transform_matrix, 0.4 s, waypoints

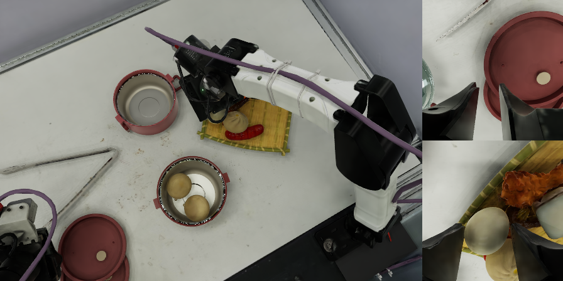R 398 -151 44, 26 0 -97, 1 -100 1, 53. L 263 300 81, 40 -13 -90, -30 -96 1, 24. Camera 158 2 775, 23 -14 -96, -48 -88 1
right matrix: 0.966 0.006 0.258 0.398 0.007 -1.000 -0.005 -0.151 0.258 0.006 -0.966 0.044; gripper: 0.053
left matrix: 0.865 -0.296 0.404 0.263 -0.264 -0.955 -0.134 0.300 0.426 0.010 -0.905 0.081; gripper: 0.024

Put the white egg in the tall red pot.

right matrix: 0.966 0.010 0.257 0.398 0.011 -1.000 -0.003 -0.151 0.257 0.005 -0.966 0.043; gripper: 0.044
left matrix: 0.866 -0.295 0.404 0.263 -0.263 -0.955 -0.134 0.300 0.425 0.010 -0.905 0.081
